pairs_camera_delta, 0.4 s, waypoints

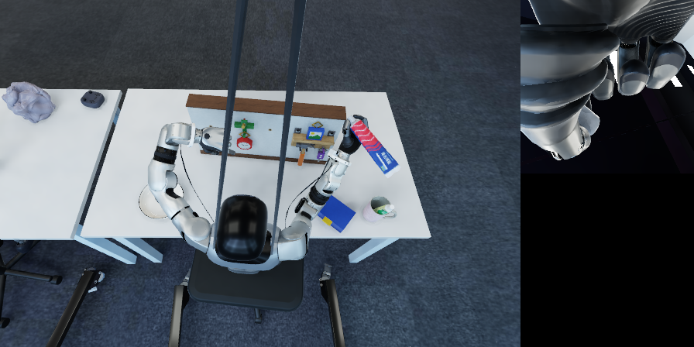R 255 -152 747, -26 -43 -86, 81 -58 4, 16, tips -41 78 127, -38 107 127, -32 75 77, -47 78 73, -57 81 60. L -116 -69 864, 11 42 90, 99 1 -13, 38, tips 12 72 133, 10 124 131, 14 81 76, 29 84 75, 42 84 66. Camera 1057, 2 -48 -88

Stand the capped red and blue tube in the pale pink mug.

R: position x=+51 y=+21 z=-6 rotation rx=+9.0 ry=-16.4 rz=+2.0 grip=-16 thumb thumb_x=+0 thumb_y=+0 thumb_z=+0 index index_x=+0 index_y=+0 index_z=+0 little little_x=+0 little_y=+0 little_z=+0 | L: position x=+0 y=+0 z=+0 rotation rx=+0.0 ry=+0.1 rz=+0.0 grip=+4 thumb thumb_x=+0 thumb_y=+0 thumb_z=+0 index index_x=+0 index_y=+0 index_z=+0
